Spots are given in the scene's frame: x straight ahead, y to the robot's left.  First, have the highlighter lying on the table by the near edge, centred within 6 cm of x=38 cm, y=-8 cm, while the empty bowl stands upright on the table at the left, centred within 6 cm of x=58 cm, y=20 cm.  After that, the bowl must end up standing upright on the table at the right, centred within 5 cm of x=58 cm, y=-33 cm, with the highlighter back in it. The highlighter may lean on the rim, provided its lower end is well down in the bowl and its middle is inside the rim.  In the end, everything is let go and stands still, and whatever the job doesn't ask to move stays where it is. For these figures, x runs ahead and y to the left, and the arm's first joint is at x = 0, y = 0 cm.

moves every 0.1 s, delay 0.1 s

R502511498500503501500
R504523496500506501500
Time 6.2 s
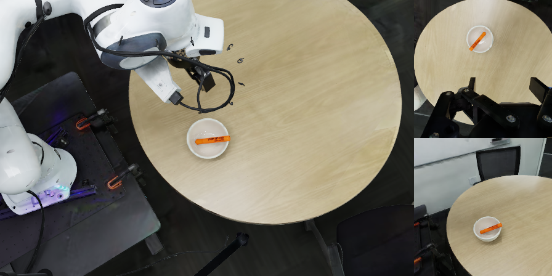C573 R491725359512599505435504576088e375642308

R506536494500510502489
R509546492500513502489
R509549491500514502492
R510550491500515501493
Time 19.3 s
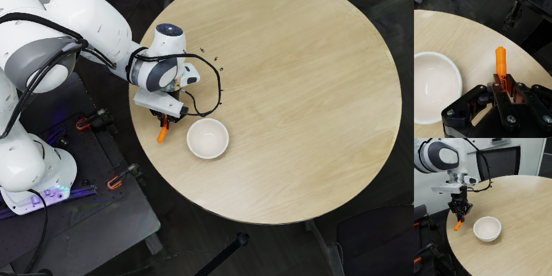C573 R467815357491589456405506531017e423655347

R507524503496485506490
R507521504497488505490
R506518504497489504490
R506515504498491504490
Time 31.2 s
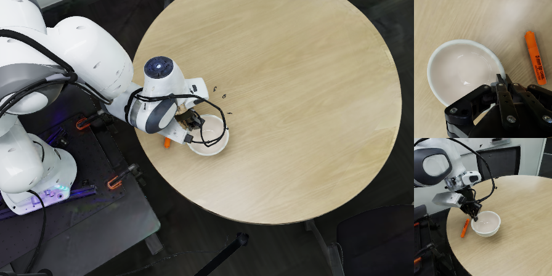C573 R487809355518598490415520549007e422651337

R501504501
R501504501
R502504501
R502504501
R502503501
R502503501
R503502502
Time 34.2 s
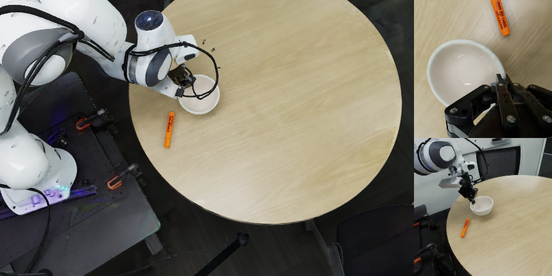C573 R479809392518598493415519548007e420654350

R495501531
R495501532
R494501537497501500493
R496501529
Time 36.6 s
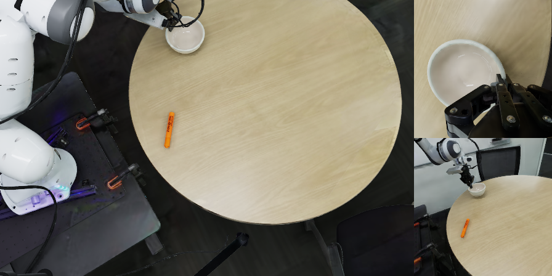C573 R468817446517598492414518548007e420672374

R503509497
R504508497
R504505497
R505503497
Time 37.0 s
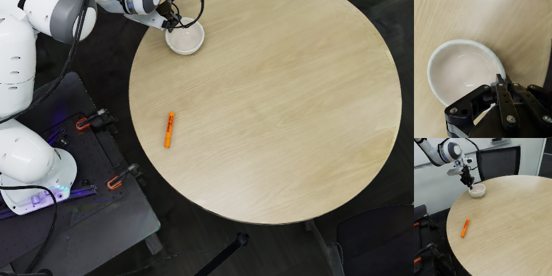C573 R468819446516598492414518548007e420674375

R505501497
R505500497
R505500497
R505500496
R504500496
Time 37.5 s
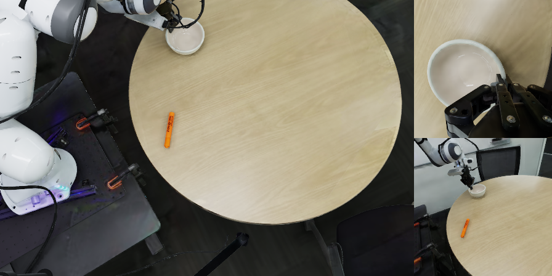C573 R468819446516598492415518549007e421674376

R503500497
R502499498
hold
hold
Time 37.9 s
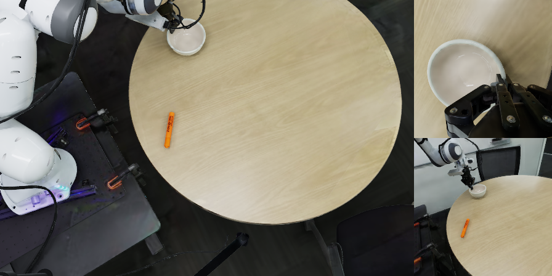C573 R469819446517598491415519549007e421674376

R500500499499500500531
R500500499499500500531
R500500499500500500529
R499501498500500500519
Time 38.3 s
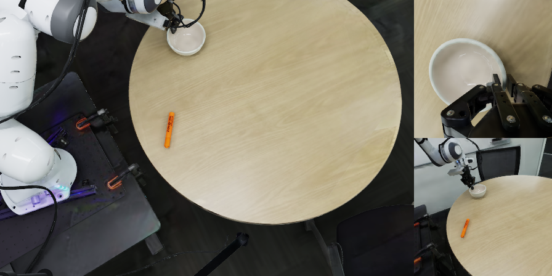C573 R470819446517598490415520549028e420674376

R498502498500500500510
R498502498
R498502498
R498502498
R498502498
R498501498
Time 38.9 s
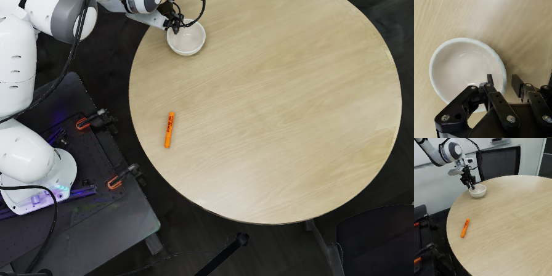C573 R469819446517598490415520549038e420674376

hold
hold
R498489501
R497478503500499501500
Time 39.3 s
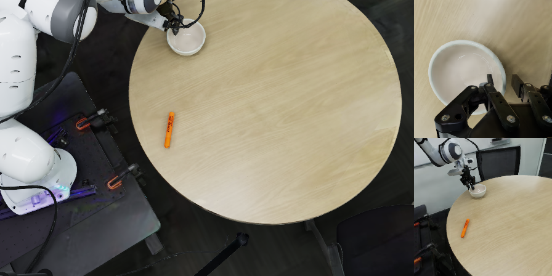C573 R469819445517598490415520548038e420673375

R494463492499496503500
R492451481497494505500
R491459465496493507500
R492471453497493508500
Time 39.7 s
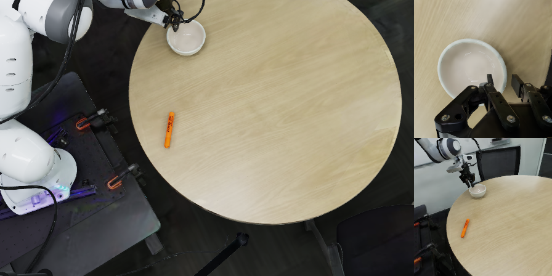C573 R469810443517598488413521545038e419669372

R492485448498493508500
R492493445498493508500
R492496448499493508500
R492495452500493507500
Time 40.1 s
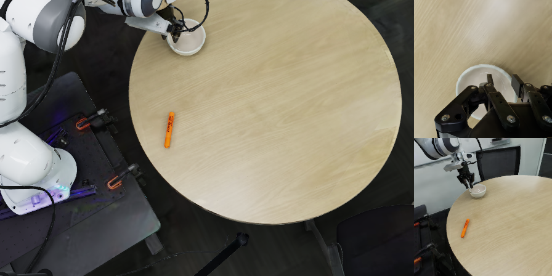C573 R470808427513598484410518539038e419662364

R493494454501493507500
R494493454501493507500
R494493456501494506500
R495493455501494506500
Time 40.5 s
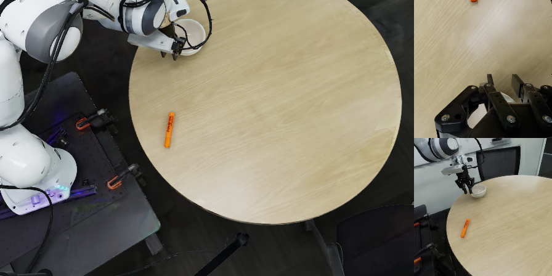C573 R470809414509598482407515534038e419659359

R495493456501493506500
R496493456501493506500
R497493456501493505500
R498493455501494505500
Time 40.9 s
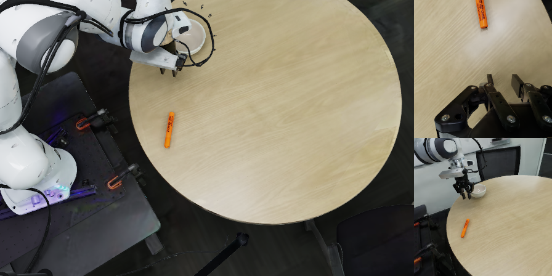C573 R469809398505598479405511529038e420655352

R499493456501494505500
R500494455501493505500
R501494455502493504500
R501494456502493504500
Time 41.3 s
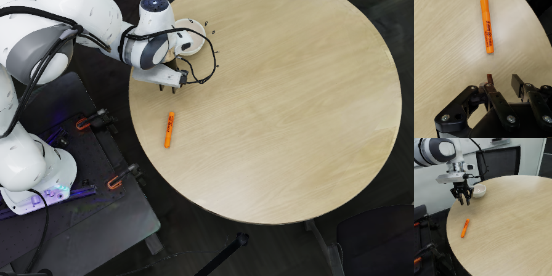C573 R469810383501597477403507524038e419653347

R501496458501493503500
R502497462501493503500
R502499469501494502500
R503499475502495502500
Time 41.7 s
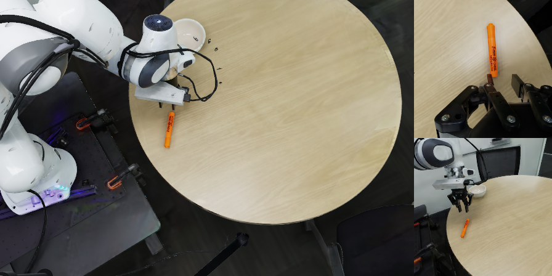C573 R468810370498597475402503520038e419652343

R503499481502495501500
R504500487502495501500
R504501491502495501500
R504502494502495501500
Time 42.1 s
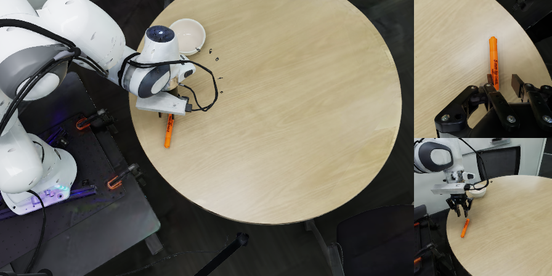C573 R468812365497597474402501517038e420652342

R505504495502496500500
R505506495502496500500
R505508495502496501500
R505508496502497501500
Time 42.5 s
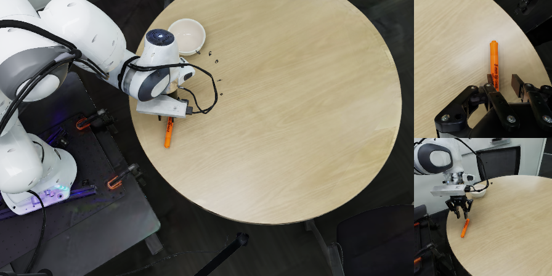C573 R468813363497596474401501515038e421652341

R506506499502497501500
R506503500502497500500
R507501502502497500500
R507500502502498500500
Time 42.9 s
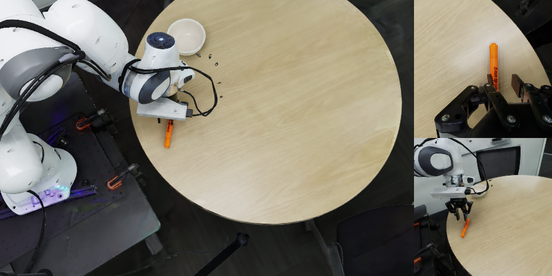C573 R467814362496596473401500514038e422652342

R507500502502498500500
R507500502
R505501502
R503501503
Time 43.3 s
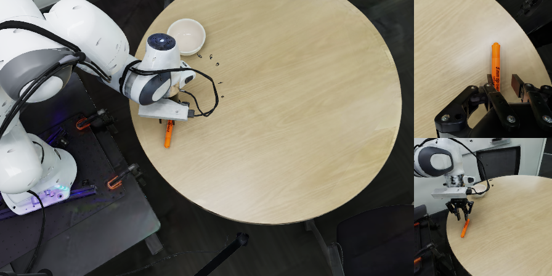C573 R469814362497597475401500513038e422652341

R501501503
R500501503
R500501503
hold
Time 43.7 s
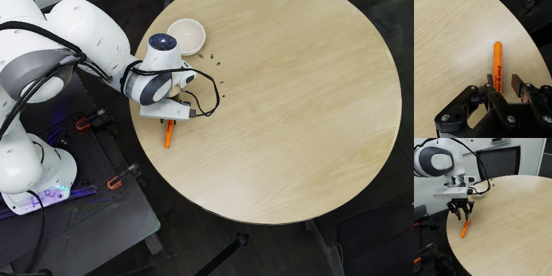C573 R469814362497597475401500512038e422653341

hold
hold
hold
hold
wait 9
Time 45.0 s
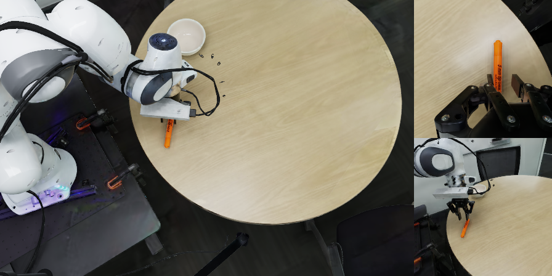C573 R469815363497597475401500513038e423653342

R499510496
R498518494
R498523493
R501526494
R504524494
R505521495
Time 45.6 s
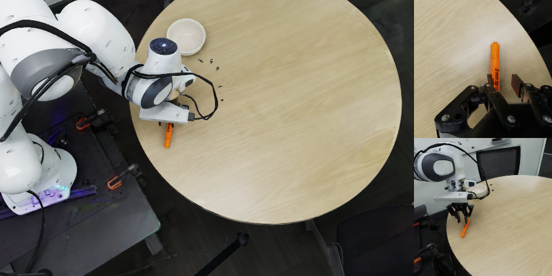C573 R467820361494597475401498513038e427656344

R505518496501499497500
R505515497501498497500
R505512498501498497500
R505511499
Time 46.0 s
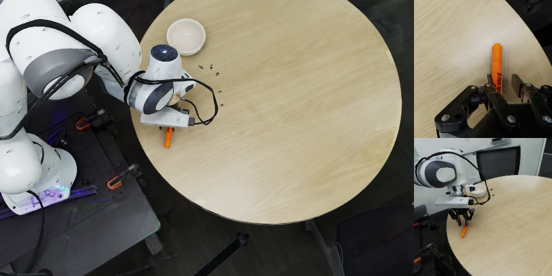C573 R467824359495597475401498513038e430658345

R504511499
R504511499
R504509499
R504506500
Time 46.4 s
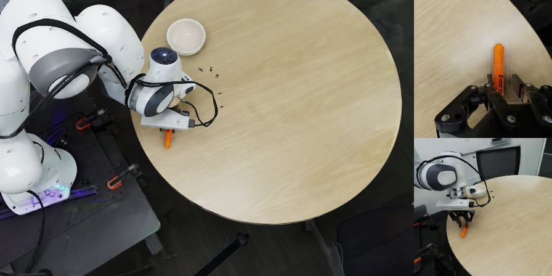C573 R467827359495597475401498513038e431660346

R504504500
R504503500
R504502500
R504502500
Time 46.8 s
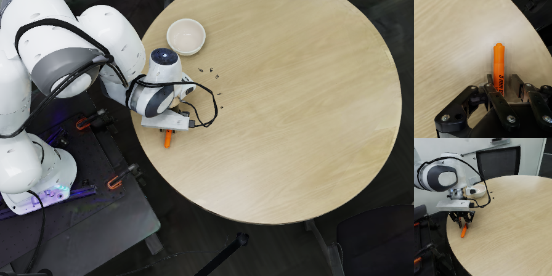C573 R468827359495597475401499512038e432661347

R503502500
R501502500
hold
hold
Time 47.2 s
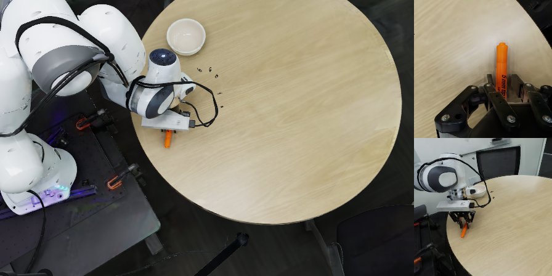C573 R469828359497597476401500512038e432661348

hold
hold
hold
R500499500500500500462
R500499500500500500462
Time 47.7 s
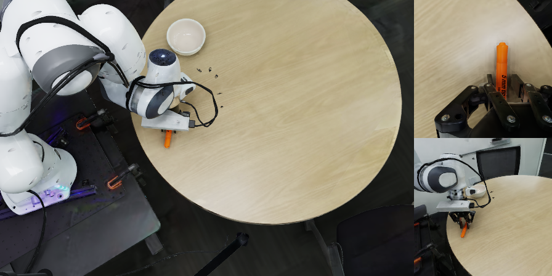C573 R469828359497597476401500512033e432661348

R500499500500500501466
R500499500500500501476
R500499500500500501483
R500499500500500501483
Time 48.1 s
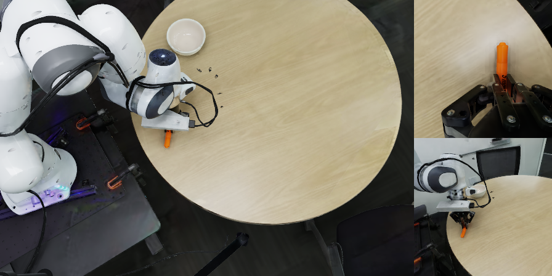C573 R469828359497597476401500512017e432661348

R500499500500500501483
hold
hold
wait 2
R499487500501501500490
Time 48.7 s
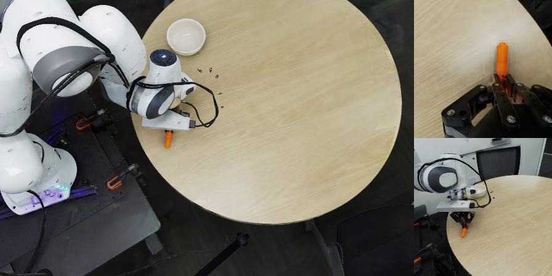C573 R469828359497597476401500512016e432661347

R499475502502503499490
R502461518505506497490
R504451532509509496490
R503454541510509496490
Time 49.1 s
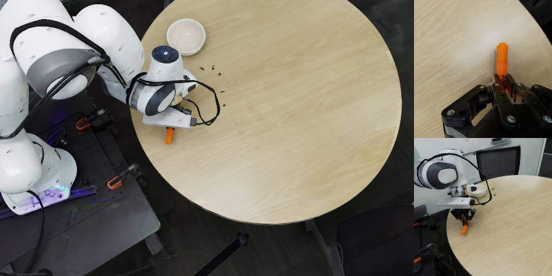C573 R471821364498598480402501517016e429658345

R501462542509508496490
R500471540508508497490
R498482527505506498490
R501485528505507498490
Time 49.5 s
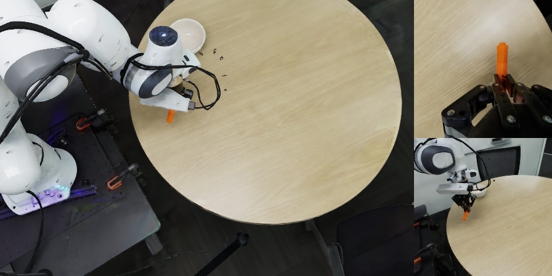C573 R472811378500599490403502524016e422653342

R505485532506508498490
R508483539507509497490
R507486532505507497490
R507486534505508497490
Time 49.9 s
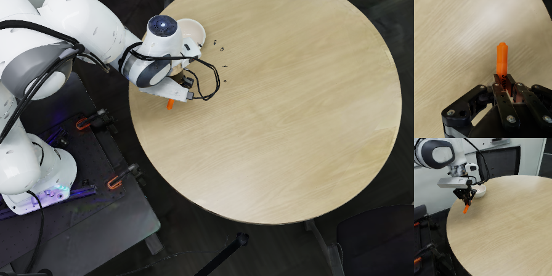C573 R474807388501600496405503530016e421652342

R507486537506509497490
R507485543507509497490
R505489535505507497490
R506491538506508497490
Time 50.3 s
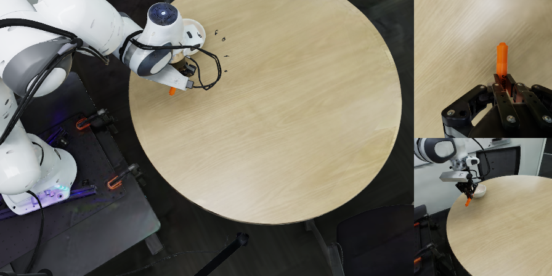C573 R476803398504600502407503536016e420652343

R506493541506509497490
R508494547508509497490
R507497540507508497490
R508501542507508497490
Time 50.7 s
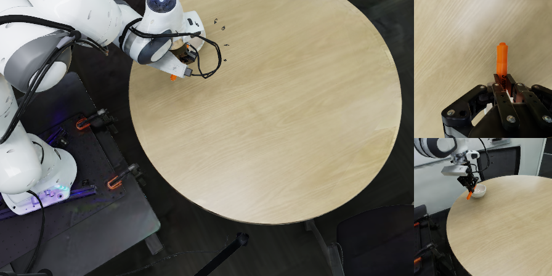C573 R478799409506600507409503541016e420653345

R509504544507509497490
R510504550508509497490
R509505541507508498490
R509506542507508497490
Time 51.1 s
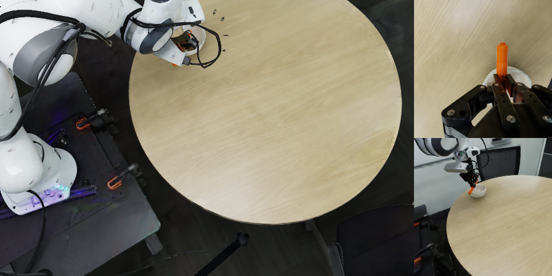C573 R480798421509599513412502547016e421655349

R510507540507508497490
R510507540506507497490
R510508536505507497490
R510508529504506497490
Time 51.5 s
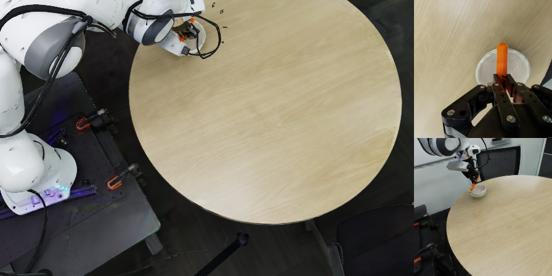C573 R481798431511598518415501552016e423657353

R509507524504505497490
R508507520504505498490
R508506517503505498490
R507506515503504498490
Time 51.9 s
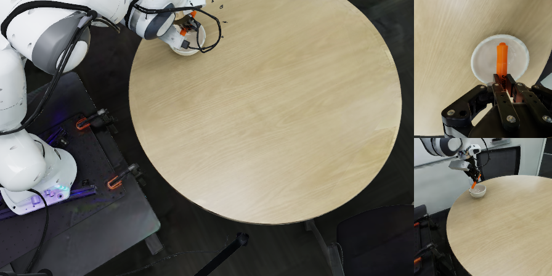C573 R483798437513597520416500554016e424659355

R506506515503504498490
R506506514503504498490
R505506514503504498490
R505506512502504498490
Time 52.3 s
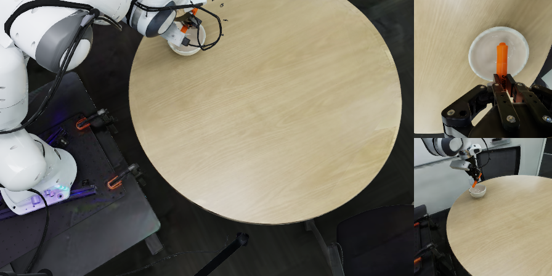C573 R484798440513597522417499556016e424660357

R504506509501503498490
R504506506501503498490
R504506504501502498490
R504506503501502498490
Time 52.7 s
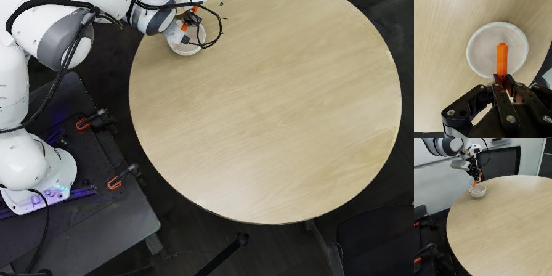C573 R484798441514597522418499557016e424661358

R504506503
R502505503
R501504503
R501502502
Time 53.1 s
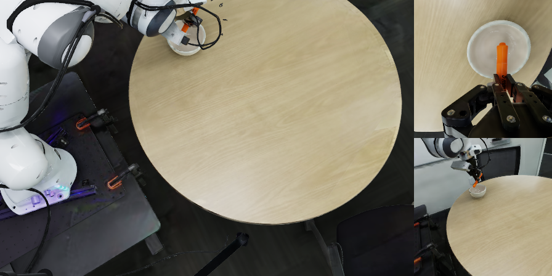C573 R484800442516596522418500558016e424662359

hold
hold
hold
hold
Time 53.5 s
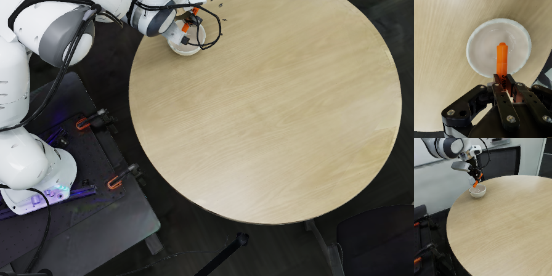C573 R485800442516596523419500558016e424663360

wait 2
R499509499
R499518499
R499529499
R499534499
R499534500
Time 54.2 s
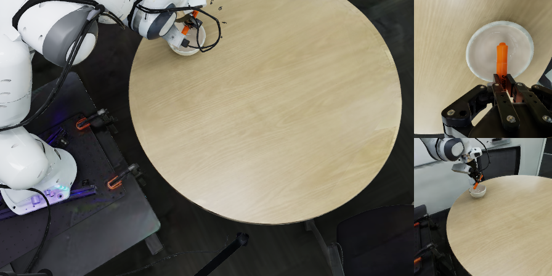C573 R484806441516596522418500558016e426665362

R500527502
R501522503
R502517503
R502513503
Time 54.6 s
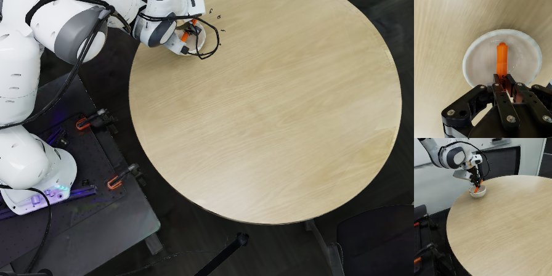C573 R484813441516596522418500558016e428669365

R502512502
R502511502
R501509502
R501508502
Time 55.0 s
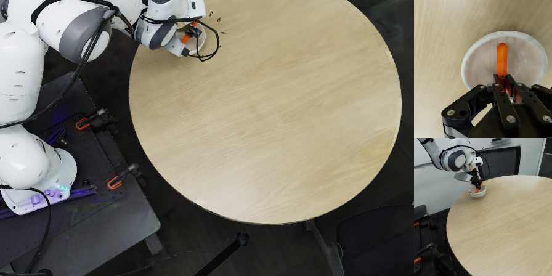C573 R484816441516596522418500558016e430672366

R501508502
R501506502
R501505501
R501504501500500500521
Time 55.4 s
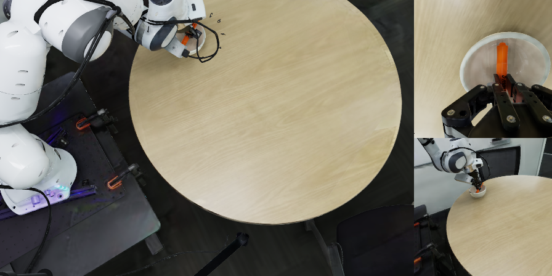C573 R484818441516596522418500558016e430673367

R501503501500500500521
R501502501500500500521
R501501501500500500512
hold
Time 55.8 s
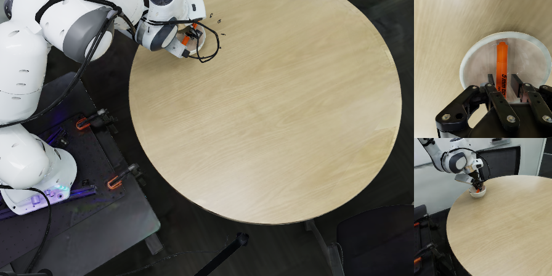C573 R484818442516596522418500558037e430673367

hold
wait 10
R498490497497501500500
R496480494493501500500
R487467494487501500500
